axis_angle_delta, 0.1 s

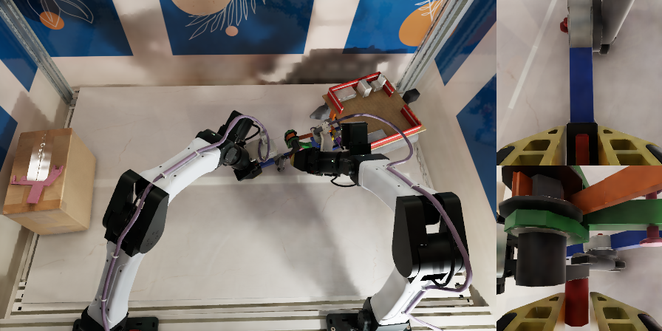R 413 -151 95, 36 74 -57, 22 -66 -72, 15. L 426 -42 42, 19 -47 -86, -93 -37 0, 18. Camera -37 -10 905, 48 -1 -88, -2 -100 0

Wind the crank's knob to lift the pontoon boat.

right position: -0.4 0.7 0.6; rotation: -0.95 -0.29 0.12 12.7; gripper: 0.8
left position: -0.2 -0.3 0.0; rotation: 0.43 0.45 -0.78 0.4; gripper: 0.6
